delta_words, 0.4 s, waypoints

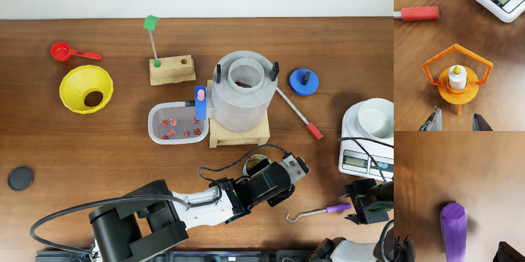R 376 866 110, -28 96 -5, 17 0 -98, 42. L 217 820 188, 66 61 43, 54 1 -84, 22. Camera 898, -1 94 35, 100 1 0

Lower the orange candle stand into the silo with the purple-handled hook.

R left 8 down 13 near 1 tipnear 1 tipleft 1 close 1 L right 0 tipaway 0 close 1
